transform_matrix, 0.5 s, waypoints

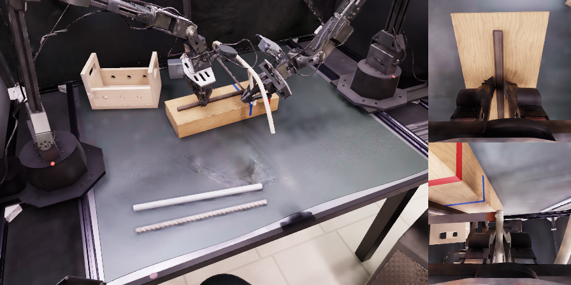R 24 -32 91, 9 88 -46, -99 13 7, 2. L 92 68 64, 0 -14 -99, 100 2 0, 12. Camera -619 305 596, 68 -26 -68, -36 -93 -1
right matrix: -0.119 -0.989 0.085 0.024 -0.448 0.130 0.884 -0.032 -0.886 0.067 -0.459 0.091; gripper: 0.002
left matrix: -0.020 1.000 0.003 0.092 0.990 0.020 -0.139 0.068 -0.139 0.000 -0.990 0.064; gripper: 0.012

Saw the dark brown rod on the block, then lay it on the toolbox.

right matrix: -0.116 -0.992 0.056 -0.133 -0.454 0.103 0.885 -0.040 -0.883 0.077 -0.463 0.094; gripper: 0.000
left matrix: -0.020 1.000 0.003 0.092 0.990 0.020 -0.138 0.068 -0.138 0.000 -0.990 0.064; gripper: 0.000
